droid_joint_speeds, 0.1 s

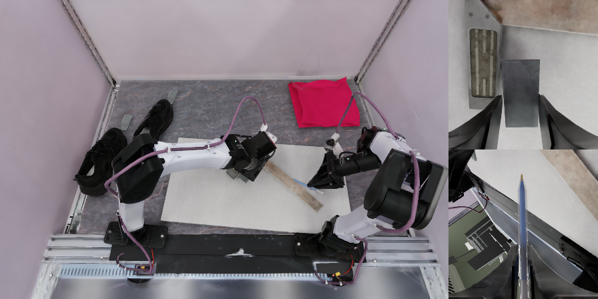R joints -22 90 52 -75 -45 -18, 167 -253 115, -2 77 -64, -22 -63 -75, 9. L joints -60 110 79 -32 -14 -22, 226 -56 69, 40 -25 -88, -57 -82 -2, 37. Camera -139 -13 851, 49 5 -87, 6 -100 -3

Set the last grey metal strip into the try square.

[0.00, 0.00, 0.00, 0.00, 0.00, 0.00, 1.00, 0.00, 0.11, -0.21, 0.28, -0.01, -0.02, 0.72]
